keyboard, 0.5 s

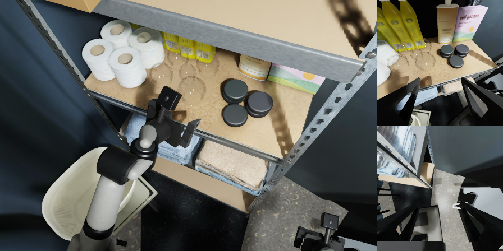R 346 962 88, 15 83 54, 96 0 -28, 89. L -55 608 354, 53 48 69, 79 1 -61, 89. Base. Camera 743, -6 88 46, 100 7 0

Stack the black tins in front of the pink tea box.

R> x1 B 23 -11 0.0
